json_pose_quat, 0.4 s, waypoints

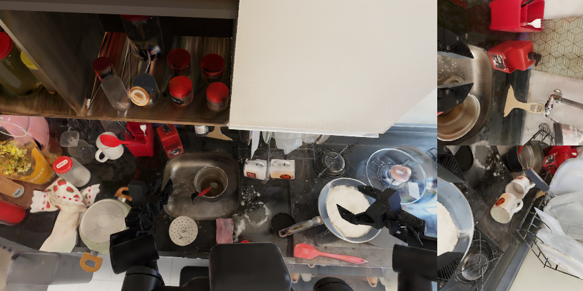R 360 -395 219, 59 47 -66, 64 -76 4, 103. L 392 267 172, 80 -17 -58, -8 -98 18, 39. Camera 74 54 1197, 43 1 -90, 5 -100 1
{"right": {"position": [0.360, -0.395, 0.219], "rotation": [0.127, -0.852, -0.319, -0.395], "gripper": 0.103}, "left": {"position": [0.392, 0.267, 0.172], "rotation": [0.098, 0.889, 0.005, 0.448], "gripper": 0.039}}

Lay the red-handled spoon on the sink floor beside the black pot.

{"right": {"position": [0.330, -0.310, 0.272], "rotation": [0.189, -0.783, -0.518, -0.288]}, "left": {"position": [0.401, 0.183, 0.168], "rotation": [0.116, 0.922, 0.067, 0.364], "gripper": 0.038}}
